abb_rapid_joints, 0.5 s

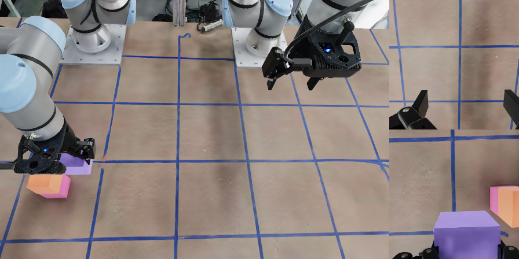R joints 88 -70 88 -109 -90 -1, 624 -262 190, 0 0 -100, 1 -100 0, 55. L joints -90 -94 -82 -93 90 0, 525 245 366, 0 0 -100, 0 -100 0, 86. Camera 883 -2 795, -50 6 -86, 3 100 6
T_ROB_R: MoveAbsJ [88.1,-70.1,88.3,-109.5,-90.4,-1.3], vmax, fine, tool0;
T_ROB_R: g_MoveTo 55.3;
T_ROB_L: MoveAbsJ [-89.6,-94.1,-82.3,-92.8,90.4,-0.4], vmax, fine, tool0;
T_ROB_L: g_MoveTo 86.2;

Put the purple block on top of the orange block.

T_ROB_R: MoveAbsJ [78.1,-68.6,87.3,-110.0,-90.2,-11.4], vmax, fine, tool0;
T_ROB_R: g_MoveTo 15.3;
T_ROB_L: g_MoveTo 85.9;
